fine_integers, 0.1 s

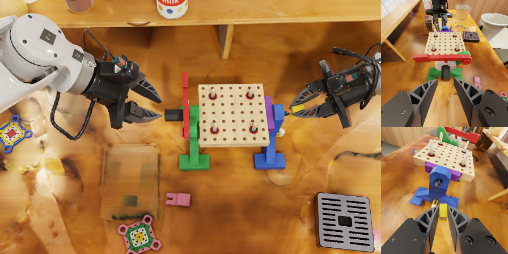R 444 -216 97, -4 73 -68, 96 22 18, 14. L 424 98 163, -2 -69 -72, -100 1 1, 43. Camera 94 39 784, 42 -1 -91, -4 -100 0
44390,-21630,9653,-14751,-20023,-8367,1377,42365,9798,16294,17633,-17774,6937,4276

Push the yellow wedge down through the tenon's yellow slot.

43880,-21337,10019,-15008,-19076,-8634,0,42366,9781,16302,17639,-17774,6957,4290
